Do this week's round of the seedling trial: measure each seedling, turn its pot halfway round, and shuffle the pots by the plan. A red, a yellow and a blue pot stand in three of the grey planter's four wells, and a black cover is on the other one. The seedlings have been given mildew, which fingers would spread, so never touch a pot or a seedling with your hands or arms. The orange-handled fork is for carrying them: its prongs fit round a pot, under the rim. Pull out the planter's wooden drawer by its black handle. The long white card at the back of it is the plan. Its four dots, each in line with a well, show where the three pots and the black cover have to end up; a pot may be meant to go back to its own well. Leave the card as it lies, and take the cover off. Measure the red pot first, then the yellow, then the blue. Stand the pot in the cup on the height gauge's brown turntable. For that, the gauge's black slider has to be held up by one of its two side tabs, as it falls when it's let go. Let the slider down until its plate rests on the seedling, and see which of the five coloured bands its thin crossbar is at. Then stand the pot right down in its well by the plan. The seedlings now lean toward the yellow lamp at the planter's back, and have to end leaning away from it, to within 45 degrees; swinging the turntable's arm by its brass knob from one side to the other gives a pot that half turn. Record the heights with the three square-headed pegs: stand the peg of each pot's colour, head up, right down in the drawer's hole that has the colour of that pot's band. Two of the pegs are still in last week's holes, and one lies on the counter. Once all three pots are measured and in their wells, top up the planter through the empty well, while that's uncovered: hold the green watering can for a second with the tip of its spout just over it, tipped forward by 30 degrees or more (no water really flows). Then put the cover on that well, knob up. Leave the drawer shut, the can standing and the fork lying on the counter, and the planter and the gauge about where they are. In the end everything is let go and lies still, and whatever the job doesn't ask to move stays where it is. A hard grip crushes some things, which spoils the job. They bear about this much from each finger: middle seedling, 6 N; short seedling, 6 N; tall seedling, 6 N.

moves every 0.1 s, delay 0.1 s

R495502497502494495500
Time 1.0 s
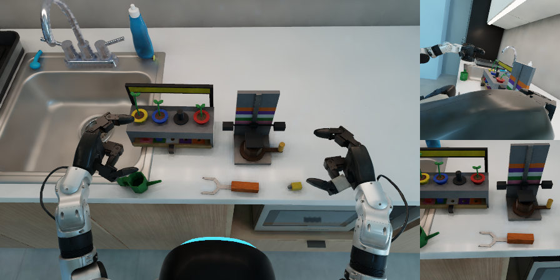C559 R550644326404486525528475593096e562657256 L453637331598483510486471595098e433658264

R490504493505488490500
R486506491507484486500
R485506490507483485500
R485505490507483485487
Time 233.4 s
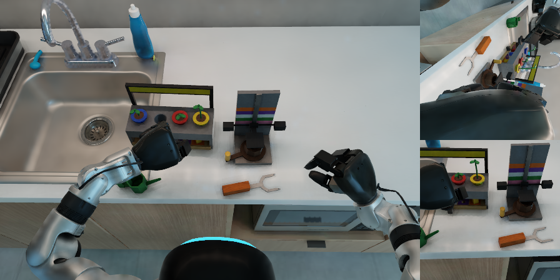C559 R548650320421554529452416526023e576627261 L467653340492586550599500517014e426637277

L482482526502476497490
L486488526502476497490
L489491526502476497490
L492497526502476498490
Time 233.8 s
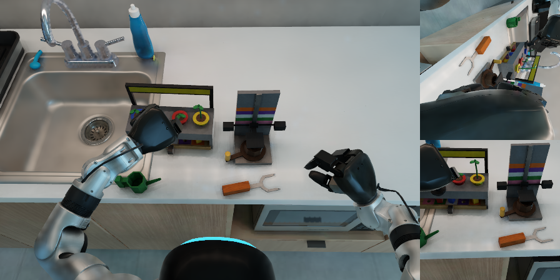C559 R548650320421554529452416526023e576627261 L464650348483587547592497540014e429638280

L493501526502475499490
L494502524502477499490
L494501521503479499490
L494500518503483500490
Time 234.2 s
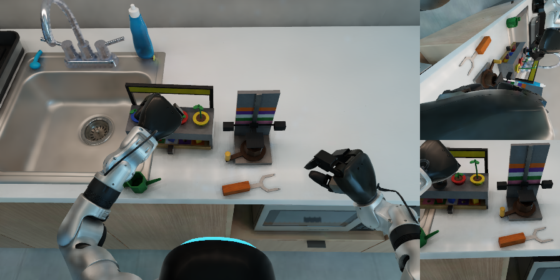C559 R548650320421554529452416526023e576627261 L463653356472587540577495564014e435642285

L496497512503489500490
L497496510502491501490
L498495509502492500490
L500496511503492500490
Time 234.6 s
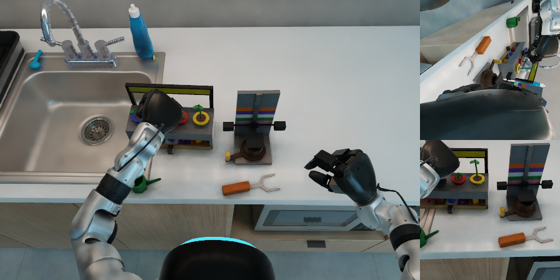C559 R548650320421554529452416526024e576627261 L462654359468587537570495571014e439642287

L499496510503492500490
L499496510503492501490
L499497509502493501490
L499497506501495501490
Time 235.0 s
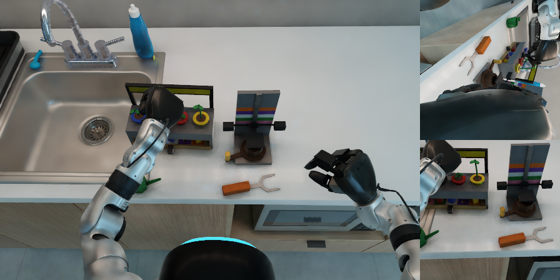C559 R548650320421554529452416526024e576627261 L462655362465587535563494577014e442643289

L499496504
L500494502
L501493502
L502493502
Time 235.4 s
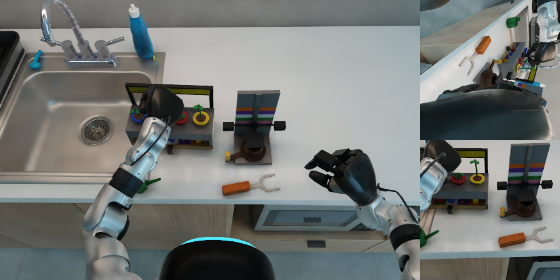C559 R548650320421554529452416526024e576627261 L462655362464587534562495579014e444643290

L501493502
L501494502
L501496501
L501497501
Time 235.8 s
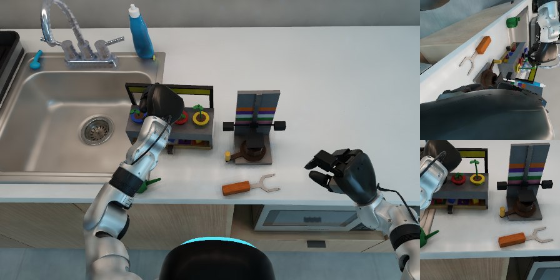C559 R548650320421554529452416526024e576627261 L462654363464587534562495579014e444642290

hold
hold
hold
hold
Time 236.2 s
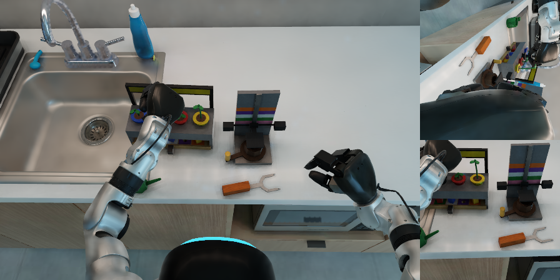C559 R548650320421554529452416526024e576627261 L462654363464586535562494578014e444642290

L500503500
L500506500
L500507500
L499510499
L499510499
L499510499
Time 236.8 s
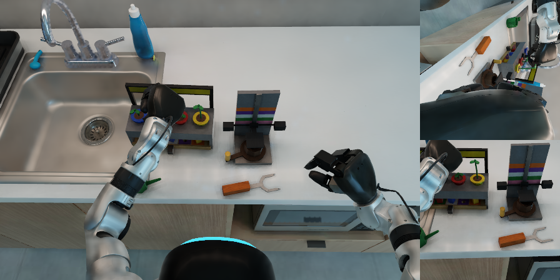C559 R548650320421554529452416526024e576627261 L462655363464586536562493578014e444643290

L499508499
L499506499
L499505499
L499504499
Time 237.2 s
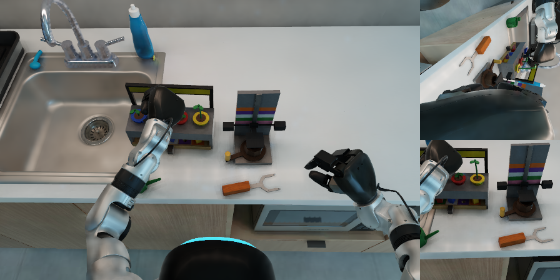C559 R548650320421554529452416526024e576627261 L462656363464586536562493578014e444643290

L499504499
L499504499
L500503499
L500503499
L500503499
L500503499
L500502499
L500502499
L500502499
L500502499
L500502499
L500502499
L500502499
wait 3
L500501500500500500518
L500501500500500500518
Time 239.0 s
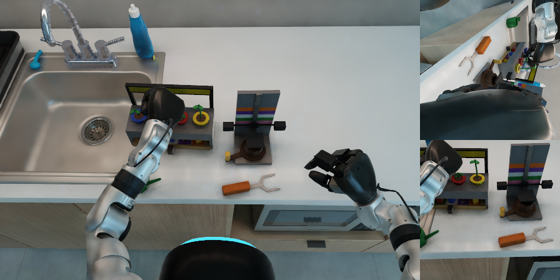C559 R548650320421554529452416526024e576627261 L462656363464586536562493578014e444644290

L500501500500500500515
L499495502502500499509
L499493503503500499507
L500493502503500499506
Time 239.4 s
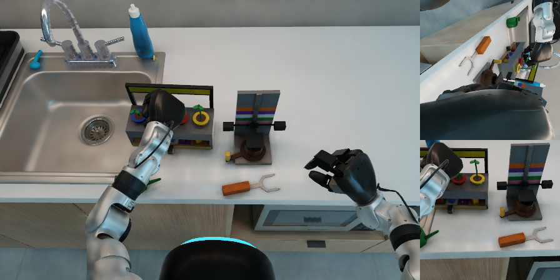C559 R548650320421554529452416526024e576627261 L462659362463587534562496578022e444644290

L500494502502500499506
L500495502502500499505
L501486501501500499505
L501477500501500500505
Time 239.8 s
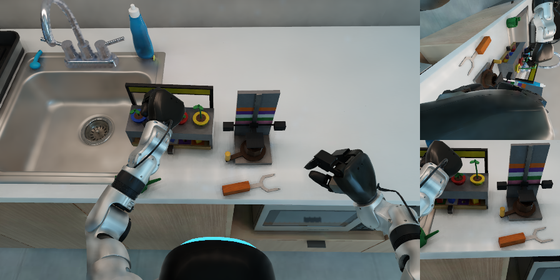C559 R548650320421554529452416526024e576627261 L462657363464586535561494579023e443643290

L501471490
L501472480
L491479473
L482489470
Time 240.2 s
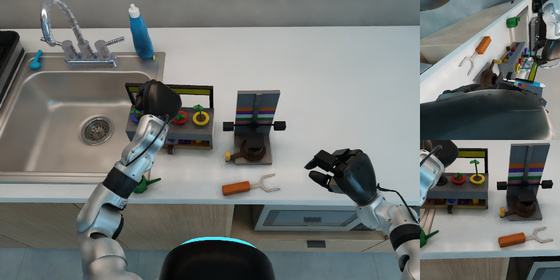C559 R548650320421554529452416526024e576627261 L460647358463585536561493579023e439641288

L478495473
L476497477
L472501480
L471503482
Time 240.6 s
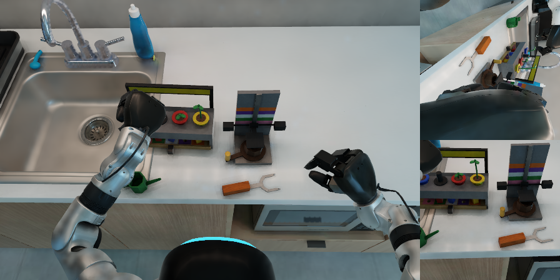C559 R548650320421554529452416526024e576627261 L448646349462586535561494579023e429640279

L470503483
L468504484
L468505485
L470504486
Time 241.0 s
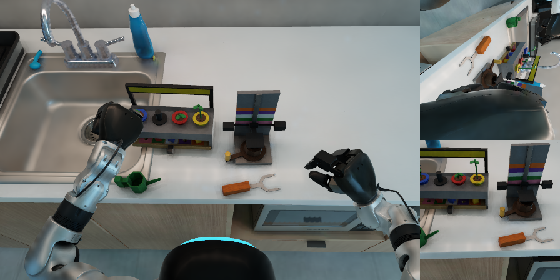C559 R548650320421554529452416526024e576627261 L438648343463586535561494579023e423638270

L471503487
L473503488
L478502491
L484502494
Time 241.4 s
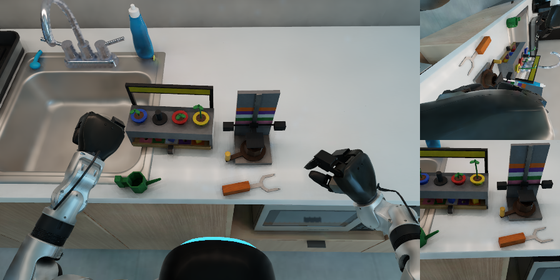C559 R548650320421554529452416526024e576627261 L430650339464586536562493578023e419636263

L486502495
L486503494
L486503494
L488502495
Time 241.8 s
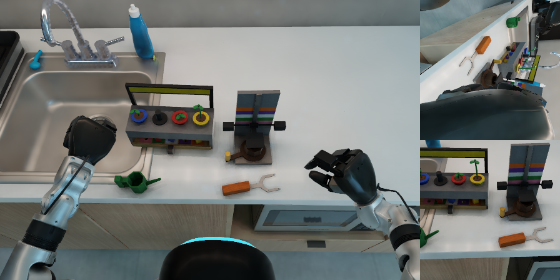C559 R548650320421554529452416526024e576627261 L426650338464586537562493578023e418634260

L488502495
L488503495
L488503495
L490503496
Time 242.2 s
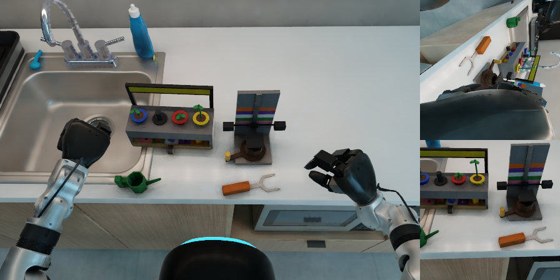C559 R548650320421554529452416526024e576627261 L424650337464586537562492578023e418633259

L492503497
L495502498
L495502498
L496502498
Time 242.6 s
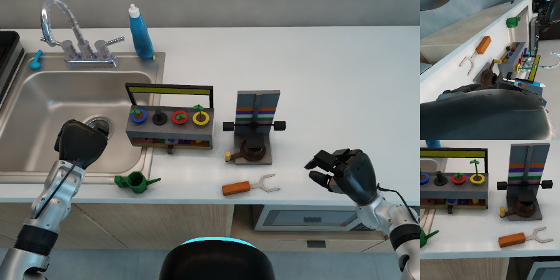C559 R548650320421554529452416526024e576627261 L423650337465586537562492578023e418633258

L496502498
L497502498
L497502498
L498501499
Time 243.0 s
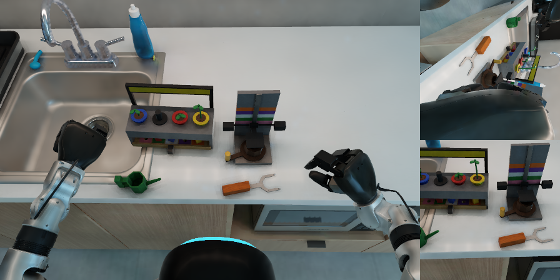C559 R548650320421554529452416526024e576627261 L422651336464586536562493578023e417633258

hold
hold
hold
hold
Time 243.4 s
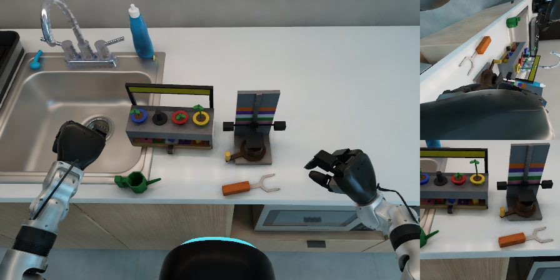C559 R548650320421554529452416526024e576627261 L421651336464586536561493579023e417633258

hold
hold
hold
hold
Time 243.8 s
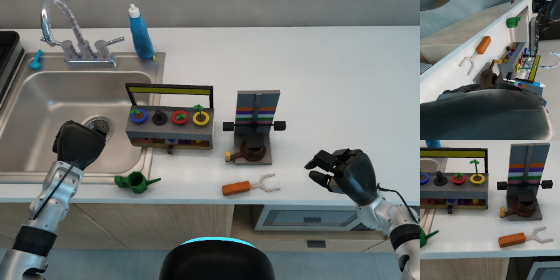C559 R548650320421554529452416526024e576627261 L421651336464586536561493579023e417633258

hold
hold
hold
hold
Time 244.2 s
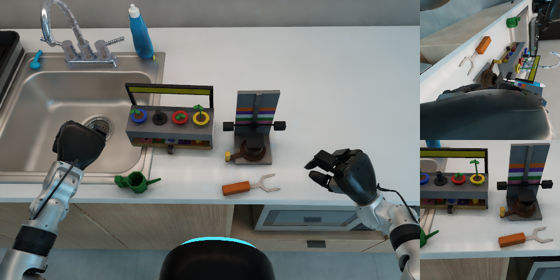C559 R548650320421554529452416526024e576627261 L422651336464586536562493579023e417633258

hold
hold
hold
hold
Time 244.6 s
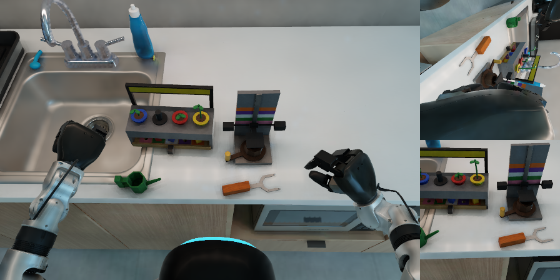C559 R548650320421554529452416526024e576627261 L421651336464586536562493579023e417633258

done
